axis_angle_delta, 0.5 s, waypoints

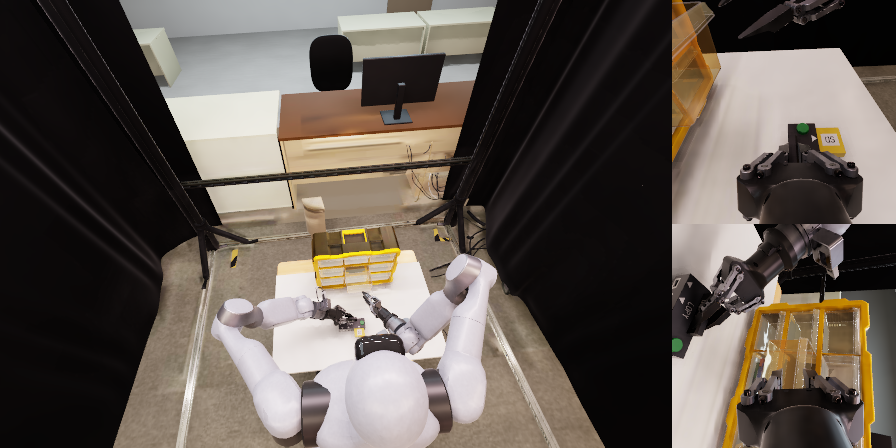R 457 -66 198, 82 45 -35, 31 16 94, 30. L 408 -16 47, -2 -77 -64, -100 2 0, 13. Camera -80 74 1383, 63 -3 -78, -9 -100 -3

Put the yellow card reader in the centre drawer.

right position: -2.6 0.7 -0.8; rotation: 0.46 0.48 -0.74 20.0; gripper: 4.1
left position: 0.0 0.0 0.0; rotation: 0.84 0.54 0.11 0.1; gripper: 0.2
